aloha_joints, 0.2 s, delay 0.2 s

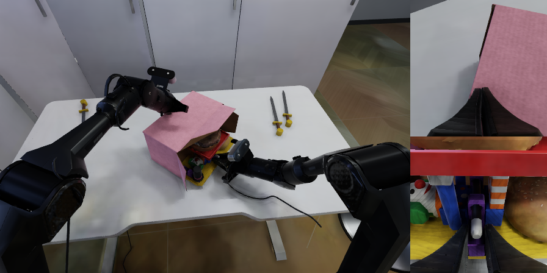R joints 10 110 -40 -53 -52 21, 378 -80 35, 57 72 -40, 79 -61 1, 14. L joints -24 114 -105 -4 43 1, 504 56 158, 59 -26 -76, -41 -91 0, 0. Camera -15 -10 607, 65 -5 -76, -7 -100 0
[-0.410, 1.994, -1.838, -0.066, 0.752, 0.018, 0.00, 0.173, 1.919, -0.690, -0.917, -0.903, 0.361, 0.14]

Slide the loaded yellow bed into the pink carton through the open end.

[-0.410, 1.994, -1.838, -0.066, 0.752, 0.018, 0.00, 0.254, 2.000, -0.836, -0.851, -0.835, 0.395, 0.00]
